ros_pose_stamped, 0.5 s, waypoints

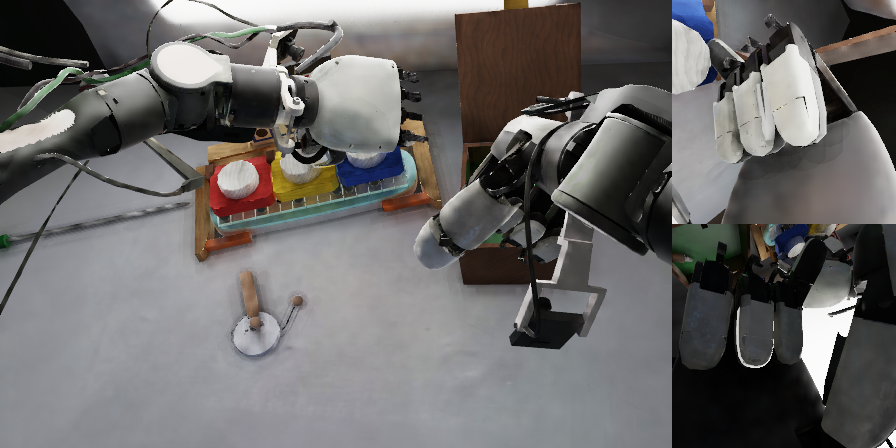R 378 -100 190, 2 97 -25, -85 15 51, 24, tips 39 100 69, 42 49 74, 22 76 5, 36 77 -8, 48 76 -26. L 585 24 73, 0 0 -100, 29 -96 0, 42, tips 36 -100 66, 37 -31 69, 23 -70 6, 37 -68 -8, 51 -65 -21. Camera 6 -211 719, 56 29 -77, 20 -96 -22
right_pose: {position: {x: 0.3780, y: -0.0996, z: 0.1901}, orientation: {x: -0.379, y: 0.692, z: 0.533, w: 0.305}}
right_gripper: {position: 0.0244}
right_thumb: {thumb_x: 0.0390, thumb_y: 0.0995, thumb_z: 0.0687}
right_index: {index_x: 0.0424, index_y: 0.0490, index_z: 0.0744}
right_middle: {middle_x: 0.0224, middle_y: 0.0763, middle_z: 0.0054}
right_ring: {ring_x: 0.0356, ring_y: 0.0770, ring_z: -0.0079}
right_little: {little_x: 0.0478, little_y: 0.0758, little_z: -0.0259}
left_pose: {position: {x: 0.5852, y: 0.0244, z: 0.0731}, orientation: {x: 0.989, y: 0.146, z: -0.002, w: 0.001}}
left_gripper: {position: 0.0419}
left_thumb: {thumb_x: 0.0364, thumb_y: -0.1001, thumb_z: 0.0664}
left_index: {index_x: 0.0367, index_y: -0.0314, index_z: 0.0690}
left_middle: {middle_x: 0.0231, middle_y: -0.0699, middle_z: 0.0056}
left_ring: {ring_x: 0.0373, ring_y: -0.0681, ring_z: -0.0084}
left_little: {little_x: 0.0508, little_y: -0.0654, little_z: -0.0211}

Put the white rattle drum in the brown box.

right_pose: {position: {x: 0.3771, y: -0.0961, z: 0.1899}, orientation: {x: -0.380, y: 0.691, z: 0.534, w: 0.304}}
right_gripper: {position: 0.0309}
right_thumb: {thumb_x: 0.0391, thumb_y: 0.0993, thumb_z: 0.0686}
right_index: {index_x: 0.0424, index_y: 0.0492, index_z: 0.0743}
right_little: {little_x: 0.0479, little_y: 0.0758, little_z: -0.0259}
left_pose: {position: {x: 0.5783, y: 0.0290, z: 0.0946}, orientation: {x: 0.989, y: 0.148, z: -0.008, w: -0.002}}
left_gripper: {position: 0.0594}
left_thumb: {thumb_x: 0.0361, thumb_y: -0.1048, thumb_z: 0.0672}
left_index: {index_x: 0.0365, index_y: -0.0287, index_z: 0.0696}
